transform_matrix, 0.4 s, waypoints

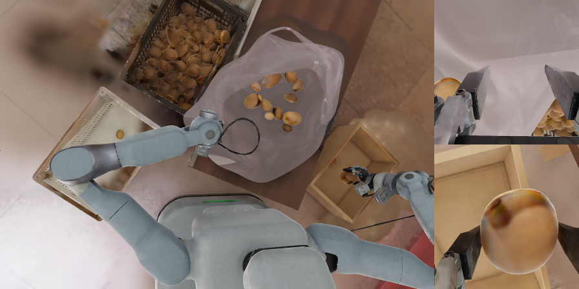R 150 -561 326, 3 17 -99, 80 58 12, 70. L 390 52 377, 17 -20 -96, 23 96 -16, 54. Camera 308 200 1468, -1 -15 -99, -2 -99 15
right matrix: -0.593 0.805 0.029 0.150 0.796 0.581 0.167 -0.561 0.118 0.123 -0.985 0.326; gripper: 0.070
left matrix: -0.957 0.233 0.173 0.390 0.198 0.960 -0.200 0.052 -0.213 -0.157 -0.964 0.377; gripper: 0.054

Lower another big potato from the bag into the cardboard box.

right matrix: -0.583 0.812 0.017 0.117 0.802 0.573 0.169 -0.586 0.128 0.112 -0.986 0.175; gripper: 0.029
left matrix: -0.864 0.474 0.166 0.400 0.431 0.870 -0.239 -0.074 -0.258 -0.135 -0.957 0.370
